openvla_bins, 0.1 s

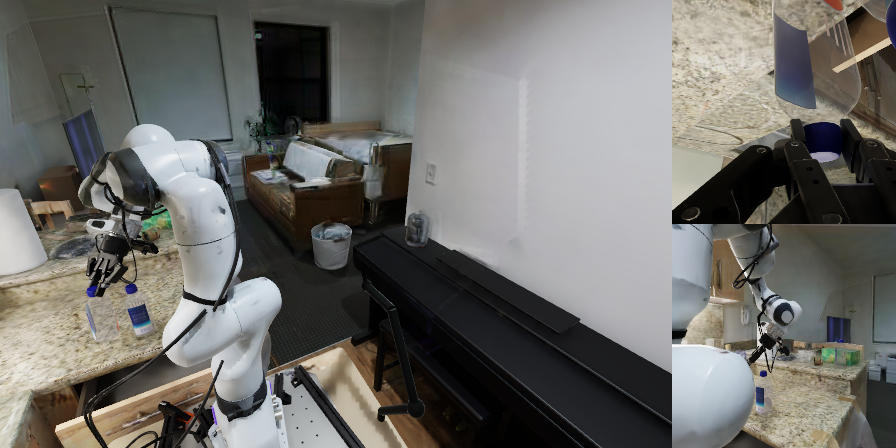R -706 196 911, -25 93 -26, 94 17 -30, 31. Camera 757, 0 -91 -41

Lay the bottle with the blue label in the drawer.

129 128 128 128 127 128 0
